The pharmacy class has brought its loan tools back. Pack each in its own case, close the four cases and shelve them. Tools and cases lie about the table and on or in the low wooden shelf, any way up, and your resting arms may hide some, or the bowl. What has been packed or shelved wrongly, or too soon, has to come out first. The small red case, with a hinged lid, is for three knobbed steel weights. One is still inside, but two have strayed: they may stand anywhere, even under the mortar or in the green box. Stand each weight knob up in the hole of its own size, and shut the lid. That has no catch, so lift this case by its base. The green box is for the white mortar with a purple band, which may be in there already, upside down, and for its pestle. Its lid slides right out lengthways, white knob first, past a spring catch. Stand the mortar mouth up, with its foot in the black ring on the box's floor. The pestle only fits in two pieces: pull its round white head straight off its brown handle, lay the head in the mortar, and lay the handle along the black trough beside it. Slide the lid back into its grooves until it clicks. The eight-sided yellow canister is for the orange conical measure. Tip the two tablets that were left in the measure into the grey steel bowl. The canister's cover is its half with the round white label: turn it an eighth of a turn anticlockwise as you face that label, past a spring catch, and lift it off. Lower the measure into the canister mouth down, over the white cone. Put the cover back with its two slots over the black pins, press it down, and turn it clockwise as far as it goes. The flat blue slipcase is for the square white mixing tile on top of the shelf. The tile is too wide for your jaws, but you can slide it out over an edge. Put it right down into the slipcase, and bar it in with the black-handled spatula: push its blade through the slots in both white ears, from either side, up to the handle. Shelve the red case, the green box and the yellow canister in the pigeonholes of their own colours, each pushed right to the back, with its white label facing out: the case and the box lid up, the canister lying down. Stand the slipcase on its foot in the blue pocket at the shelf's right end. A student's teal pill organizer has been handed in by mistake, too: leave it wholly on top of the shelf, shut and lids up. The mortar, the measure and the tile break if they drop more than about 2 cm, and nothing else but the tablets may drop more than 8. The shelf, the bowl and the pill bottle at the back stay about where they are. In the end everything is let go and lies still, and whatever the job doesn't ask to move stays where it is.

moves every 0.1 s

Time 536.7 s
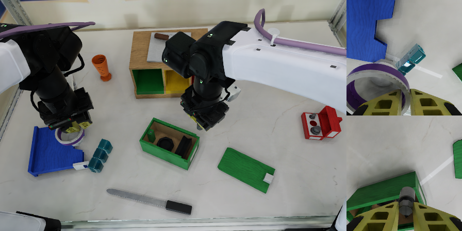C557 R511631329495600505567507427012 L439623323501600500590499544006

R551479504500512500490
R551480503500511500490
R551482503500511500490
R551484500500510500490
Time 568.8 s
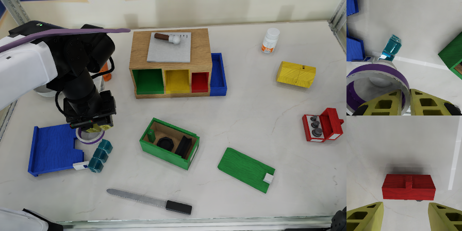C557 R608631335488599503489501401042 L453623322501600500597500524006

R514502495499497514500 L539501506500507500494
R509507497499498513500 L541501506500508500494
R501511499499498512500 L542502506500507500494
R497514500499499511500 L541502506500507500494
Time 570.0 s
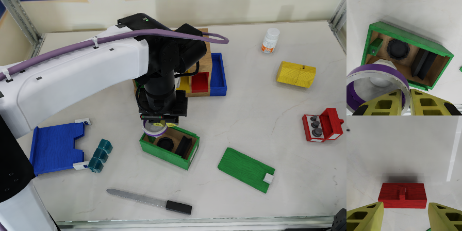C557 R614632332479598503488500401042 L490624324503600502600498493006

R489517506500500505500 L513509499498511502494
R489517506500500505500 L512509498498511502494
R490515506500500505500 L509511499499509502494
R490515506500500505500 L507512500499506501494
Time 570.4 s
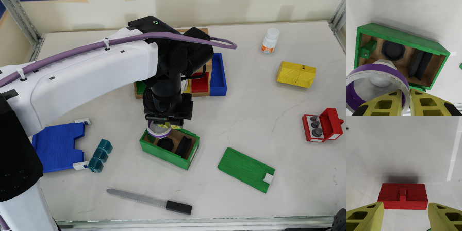C557 R614633332478598503488501401042 L492625324502600501599499486006

R492513505499500504500 L506513501499504501494
R495509504 L505513501499503501494
R498504502 L505516501499503501494
L504518500499503502494
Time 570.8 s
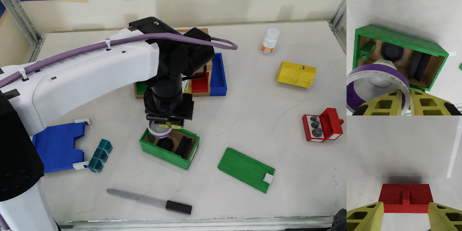C557 R612636334475597503488500401042 L493626324502600501599498486006

L503520499499503502494
L503518499499503502494
L503515499499503502494
L504512500499503501494
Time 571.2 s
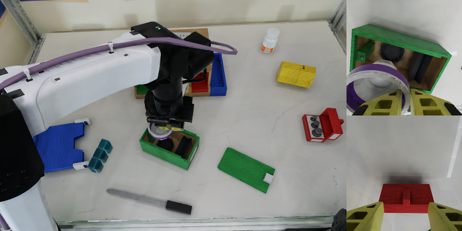C557 R612636334475597503488500401042 L493628324502600501599498485006

L503512500499503501494
L503512500499503501494
L503512499498503502494
L502510499499502502494
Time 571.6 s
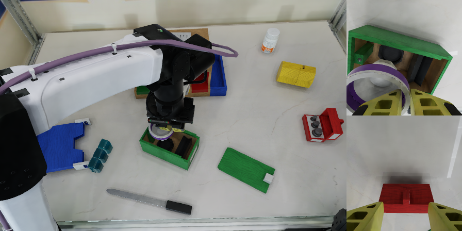C557 R612636334475597503488500401042 L493629324501600500599499485006

L502506499
hold
hold
hold
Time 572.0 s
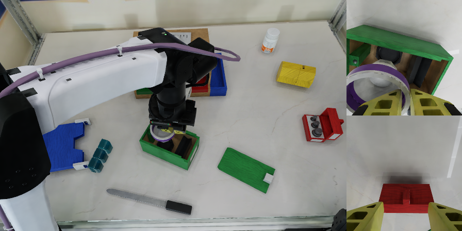C557 R612636334475597503488500401042 L494631324500600500599499483006

hold
L499502501500500499494
L500505501
L500506501499500498494
L500507502
L500508502499500497494
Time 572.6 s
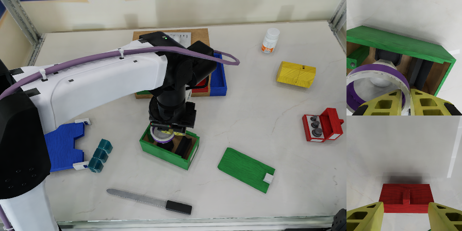C557 R612636334475597503488500401042 L494633324501600500598499482006

L500507502499500497494
L500507501499500496494
L500506502499499496494
L499506502499498496494
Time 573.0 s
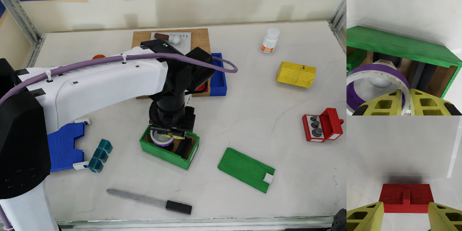C557 R612636334475597503488500401042 L493636323501600499598499481006

L500501503499498496494
L501498503499498496494
L501496503499498496494
L500497502499498497494
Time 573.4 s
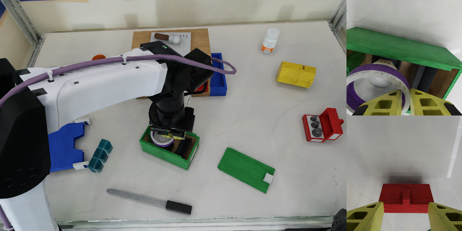C557 R612636334475597503488500401042 L493637323502600499598498481006

L500497502499498497494
L500497502499498497494
L500497501
L500497500
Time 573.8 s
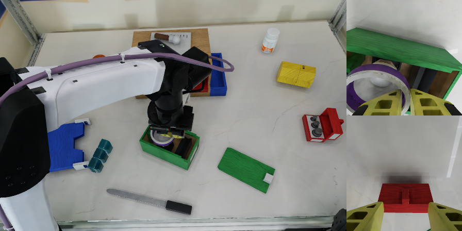C557 R611636334475597503488500401042 L493637324503600498598497483006

L501497500
L500497500
L500497500
L500497500
L500497500
L500497500
L500497500
L500497500
L500497500
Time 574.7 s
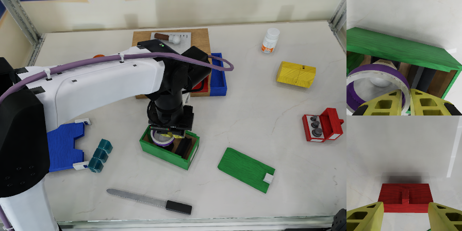C557 R611636334475597503488500401042 L494637324504600498598496483006

L500498500
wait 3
L500502500
L500504500
L500506500
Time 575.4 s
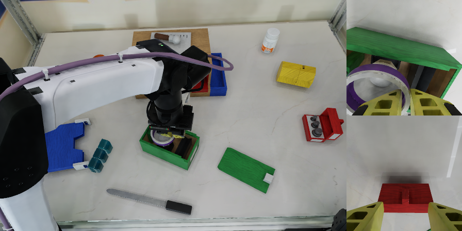C557 R611636334475597503488500401042 L493637324504600498598495483006

L500508501
L501508502
L501509502
L501510502
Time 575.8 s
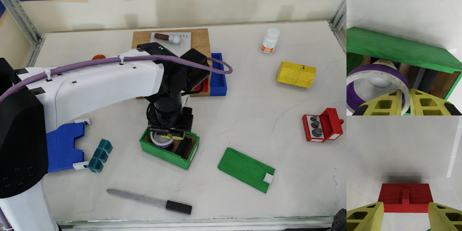C557 R611636334475597503488500401042 L493639323504600498598496483006

L501512502
L502511502
L501514502
L500517501
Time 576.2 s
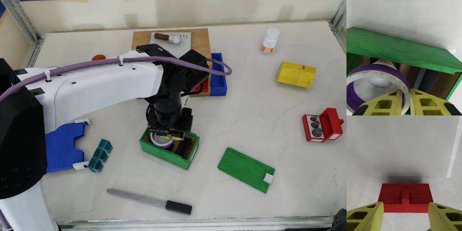C557 R611636334475597503488500401042 L493639323505600498598495483006

L500518501
L500521501
L500500500500500500494
hold
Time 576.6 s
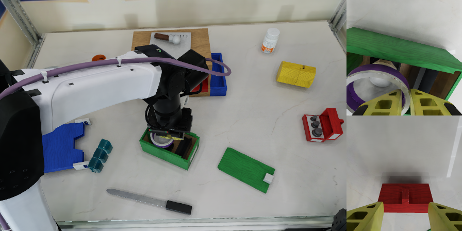C557 R611636334475597503488500401042 L493639323505600499598494483006

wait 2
L502502502
L502503503
L503504504
L503505504
L503505504
L503505504
L503505504
L503505504
L503505504
L502505503
L502505503
L502505503
L502505502
L501504502
L501504502
L501500501
L500495500
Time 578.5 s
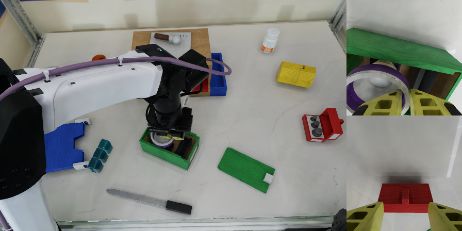C557 R611636334475597503488500401042 L494639324505600499598494483006

L500490500
L500484499499500501494
L499485498
L495489495498500502494
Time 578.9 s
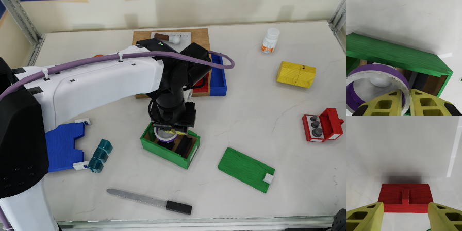C557 R611636334475597503488500401042 L496636326508600502598492483006

L492495492497500503494
L491497491497500503494
L492497491497500503494
L492497491496500503494
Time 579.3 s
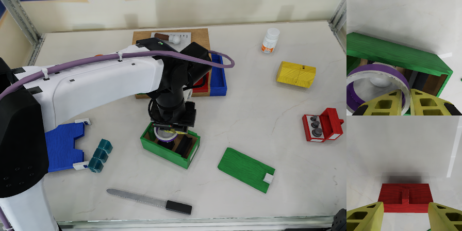C557 R611636334475597503488500401042 L495636326507600501598493483006

L492496492497500503494
L494496494498500502494
L497496497
L500496499
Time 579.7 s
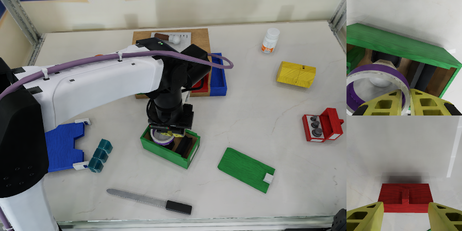C557 R611636334475597503488500401042 L494636324504600498598495483006

L501496500
L501496501
L502497501
L501497501
L502497501
L501497501
L501497501
L501497501
L501497501
L501497501
L501498501
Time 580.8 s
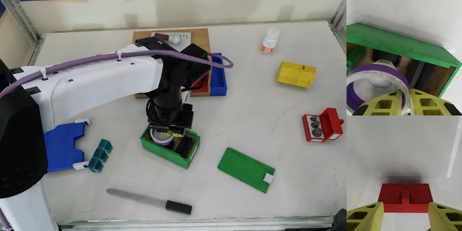C557 R611636334475597503488500401042 L493636324505600498598495483006

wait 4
L502503502
L502505504
L502506504
L502506504
L503505504
L502505504
L502506504
L502506503
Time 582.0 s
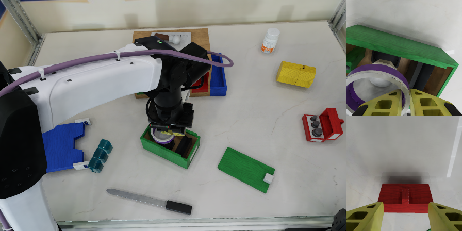C557 R611636334475597503488500401042 L494635325506600499598494483006

L501506502
L500506501
L500506500
L499506500
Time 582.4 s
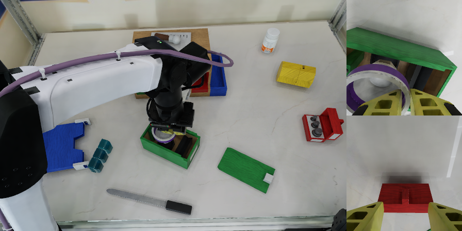C557 R611636334475597503488500401042 L494636325506600500598494483006

L499505499
L499503499
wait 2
L499502499
L498504499
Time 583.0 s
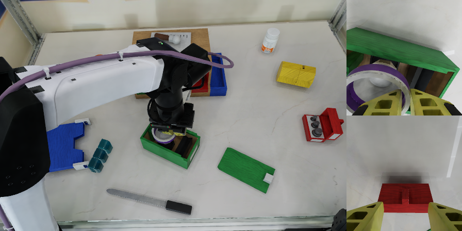C557 R611636334475597503488500401042 L494636325505600499598494483006

L498504499
L498504498
L497504497
L497504497
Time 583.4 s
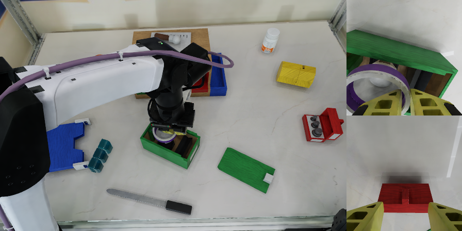C557 R611636334475597503488500401042 L495636326506600500598494483006

L496504497
L496504496
L496504496
L497502497
hold
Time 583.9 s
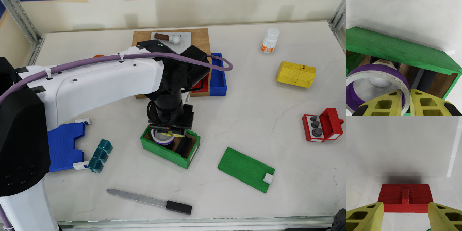C557 R611636334475597503488500401042 L494638325505600499598495483006

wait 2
L500501500
L501503500
L501505501
L501507501
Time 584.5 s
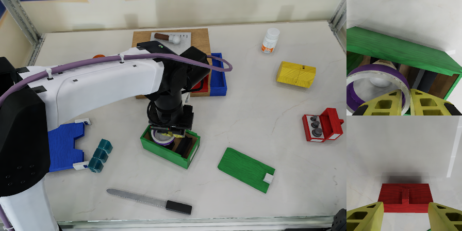C557 R611636334475597503488500401042 L494638325505600499598495483006

L501509501
L501510501
L501509501
L501510501
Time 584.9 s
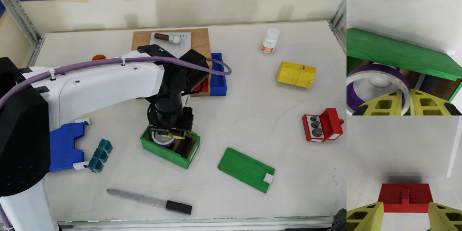C557 R611636334475597503488500401042 L494640325505600499598494483006

L501511501
L501510501
L501511500
L501511500
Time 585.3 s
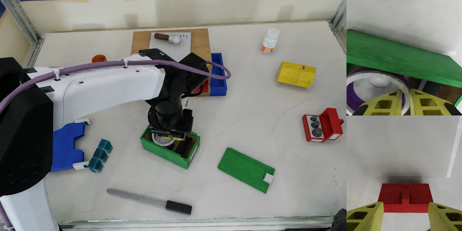C557 R611636334475597503488500401042 L494642325505600499598494483006

L500510500
L501508500
L501506500
L501504500
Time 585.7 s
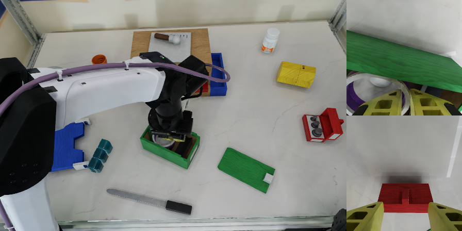C557 R611636334475597503488500401042 L494644325506600499598494483006

L501504500
L500504500
L500503500
hold
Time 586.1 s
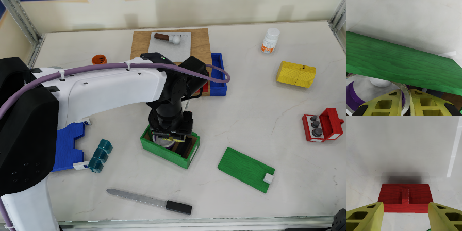C557 R611636334475597503488500401042 L494644325505600499598495483006

hold
L501494501500500500514
L502486501501500499510
L501479501500500500508
L500473500
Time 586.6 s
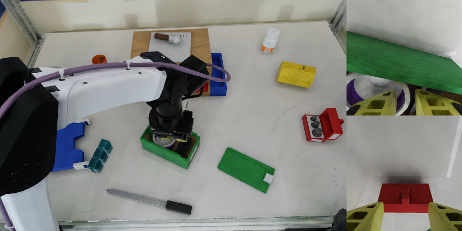C557 R611636334475597503488500401042 L494643325506600499598494483016

L498464499
L495461496
L494466495
L494472496
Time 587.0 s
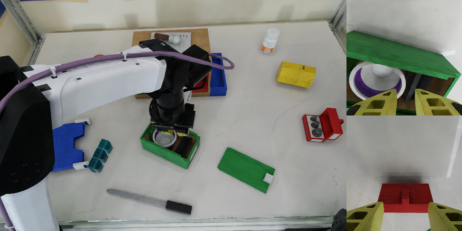C557 R611636334475597503488500401042 L495638326505600498598495483016

L494478496
L496479497
L498479499
L498479499
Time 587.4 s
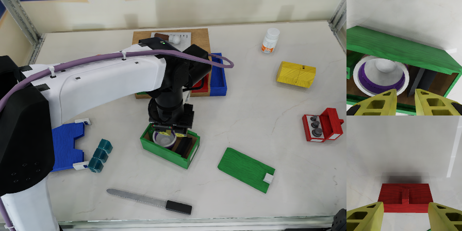C557 R611636334475597503488500401042 L494637325504600497598496483016

L499481500
L499486500
L499493500
hold
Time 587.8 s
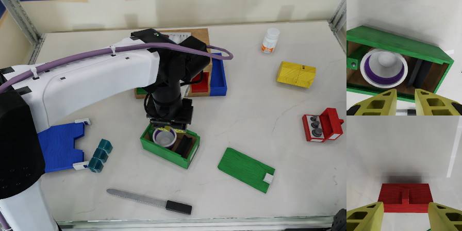C557 R611636334475597503488500401042 L493632325506600499598494483016

L499502500
L500502500
L500502500
L500502500
L501502500
L500502500
L500502500
L501502500
L500502500
L500502500
L500502500
L500502500
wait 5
R493505503
R487509505501501500500
R487510506
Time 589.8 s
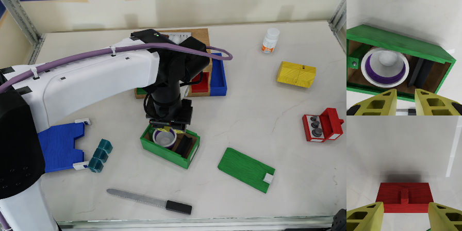C557 R609638333474597501489498401042 L493632325505600499598495483016

R489512506
R494510508503502498500
R495509507503502499500
R496509506503501499500
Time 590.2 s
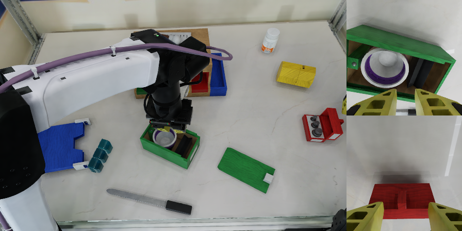C557 R607641333474597500488497401042 L493632325505600499598495483016

R498508506503501499500
R498509505503501499500
R499509505503500499500
R499510504
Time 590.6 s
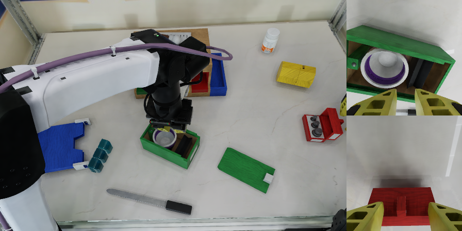C557 R607643333474597500488497401042 L493632325505600499598494483016

R499509504
R499507504
R500505505
R500504505
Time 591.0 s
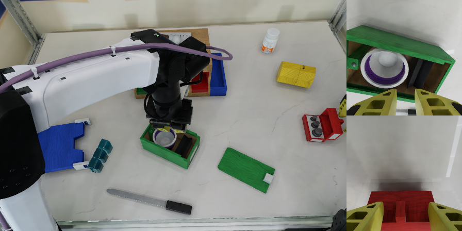C557 R607644333474597501488498401042 L493632325505600499598494483016

R500503505
R499503504
R499503504
R499503503
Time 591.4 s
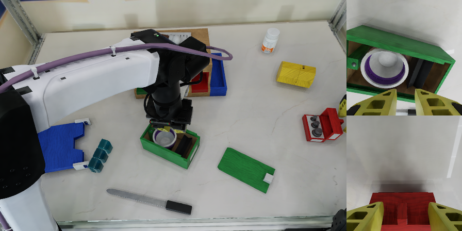C557 R607645334475597502488499401042 L493632325505600499598494483016

R499501503
R499500502
hold
hold
